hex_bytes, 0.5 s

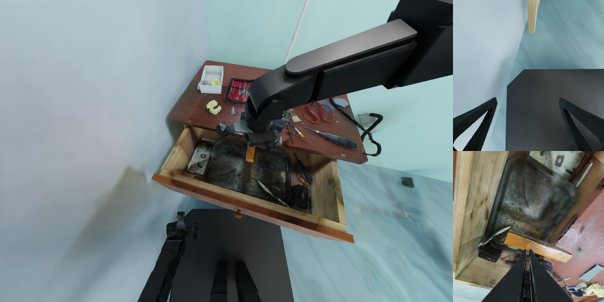R 80 335 220, 0 100 1, -19 -1 98, 5. L -200 745 1, -1 86 50, 100 1 0, 99. Base. Camera 382, 0 87 50, 100 0 0

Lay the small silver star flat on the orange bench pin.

7FD7A78EA8287F97EAFE5800800800800800800029800800800
